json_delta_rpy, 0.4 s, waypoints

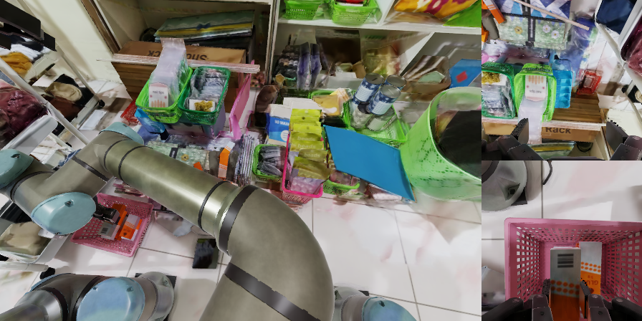R 207 432 149, -3 -1 -100, 12 99 -2, 33. L 440 441 551, 55 0 -84, -1 100 0, 87. Camera 77 0 750, 51 6 -86, 7 -100 -3

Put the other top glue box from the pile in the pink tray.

{"right": {"position": {"x": -1.1, "y": 0.0, "z": -29.7}, "rotation": {"roll": 0.1, "pitch": -0.6, "yaw": 0.0}}, "left": {"position": {"x": -0.2, "y": 0.0, "z": -0.2}}}
